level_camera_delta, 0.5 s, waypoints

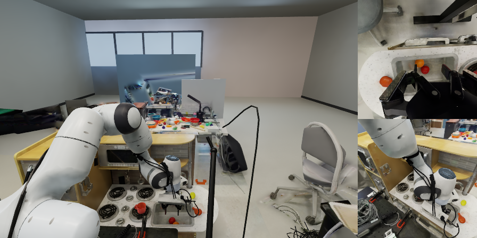R -39 797 778, -3 100 -2, -100 -2 7, 65. Camera 884, 0 30 95, 100 0 0

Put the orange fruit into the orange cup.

R524556528502500498499
